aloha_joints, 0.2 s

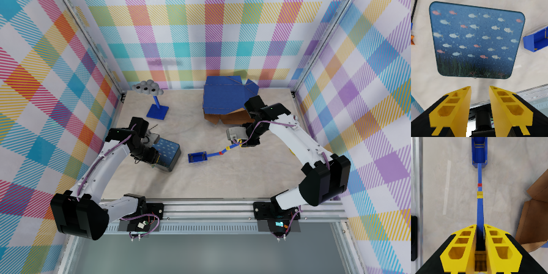R joints 23 87 78 -70 -16 -76, 263 -151 169, 6 32 -95, 98 14 11, 11. L joints -10 69 57 -69 3 6, 208 258 129, 13 -8 -99, -28 -96 4, 29. Camera -109 0 850, 51 1 -86, 0 -100 -2
[-0.170, 1.213, 0.994, -1.207, 0.052, 0.097, 0.31, 0.405, 1.519, 1.366, -1.230, -0.271, -1.321, 0.11]

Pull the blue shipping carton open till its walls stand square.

[-0.212, 1.255, 1.084, -1.147, 0.113, -0.043, 0.32, 0.449, 1.611, 1.485, -1.405, -0.236, -1.464, 0.00]
